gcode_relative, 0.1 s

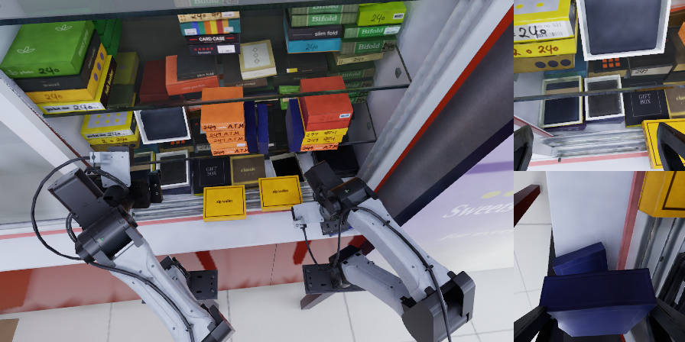R 153 -196 115, 26 -11 -96, 96 14 24, 68. L 194 277 314, 85 1 -53, 0 -100 -2, 97. Camera -147 15 896, 50 -2 -87, -5 -100 -1

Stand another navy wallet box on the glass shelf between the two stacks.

T1 G91 G1 X-0.9 Y5.7 Z7.9 A2.7 B-2.4 C1.7 S57.4
T2 G91 G1 X0.0 Y0.0 Z0.0 A0.0 B0.0 C0.0 S98.0
